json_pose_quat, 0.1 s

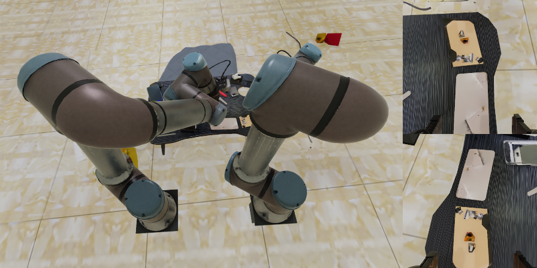R 419 -258 101, -5 35 -93, 98 18 2, 87. L 395 -53 109, -5 -33 -94, -100 3 4, 81. Camera -172 47 930, 49 -1 -87, -6 -100 -2
{"right": {"position": [0.419, -0.258, 0.101], "rotation": [0.134, -0.628, -0.757, -0.121], "gripper": 0.087}, "left": {"position": [0.395, -0.053, 0.109], "rotation": [0.135, 0.690, -0.703, 0.104], "gripper": 0.081}}

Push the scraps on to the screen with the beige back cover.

{"right": {"position": [0.419, -0.258, 0.108], "rotation": [0.132, -0.628, -0.757, -0.121], "gripper": 0.088}, "left": {"position": [0.395, -0.053, 0.115]}}
